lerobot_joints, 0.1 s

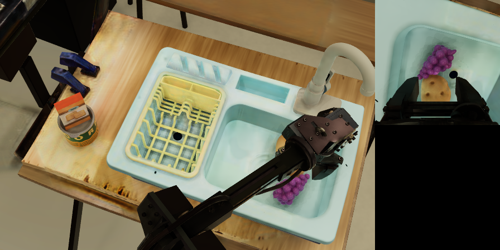R joints -31 33 -31 8 90 -49, 371 -202 67, -3 13 -99, -28 95 14, 50. Camera 20 -152 798, 43 18 -89, 38 -92 0
{"j1.pos": -31.2, "j2.pos": 33.3, "j3.pos": -30.9, "j4.pos": 7.7, "j5.pos": 90.4, "j6.pos": -49.0, "grip.pos": 98}

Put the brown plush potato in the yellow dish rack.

{"j1.pos": -31.3, "j2.pos": 33.4, "j3.pos": -28.8, "j4.pos": 7.9, "j5.pos": 88.0, "j6.pos": -49.9, "grip.pos": 100}
